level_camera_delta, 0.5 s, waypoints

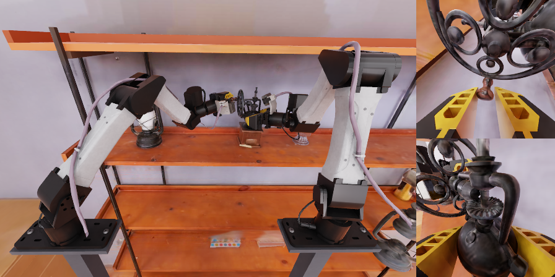R 195 281 710, -77 15 62, 63 1 77, 74. L 105 223 766, 87 -18 46, 25 97 -9, 24. Camera 412, 1 48 88, 100 -1 0

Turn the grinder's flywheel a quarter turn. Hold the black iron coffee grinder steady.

R500500500500500500488 L500487500532498504494
